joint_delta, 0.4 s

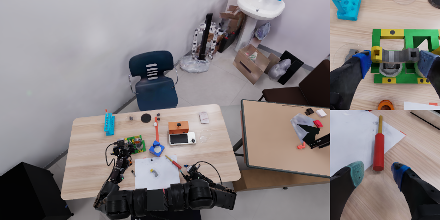R joints -7 48 -54 66 26 7 37, 189 -152 42, 65 61 -45, 69 -72 0, 35. L joints -7 -35 27 89 -40 28 25, 371 214 129, 79 8 -61, 10 -100 1, 58. Camera -42 -37 1251, 50 -3 -87, -11 -99 -2

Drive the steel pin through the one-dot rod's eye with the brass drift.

R502463494390474521637501 L511514476500519487510459
